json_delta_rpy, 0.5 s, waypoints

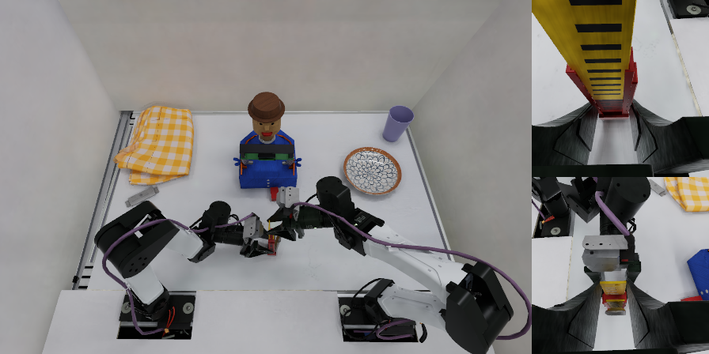R 178 -11 184, 4 96 -28, 100 -4 1, 30. L 177 -10 47, -4 -97 -26, -100 4 -1, 40. Camera -139 -17 935, 53 2 -85, 1 -100 -2

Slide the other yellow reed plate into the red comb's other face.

{"right": {"position": {"x": 0.4, "y": -1.4, "z": -33.2}, "rotation": {"roll": -3.0, "pitch": 0.0, "yaw": -0.5}, "grip": 0.00}, "left": {"position": {"x": 0.0, "y": 0.1, "z": 0.0}, "grip": 0.31}}
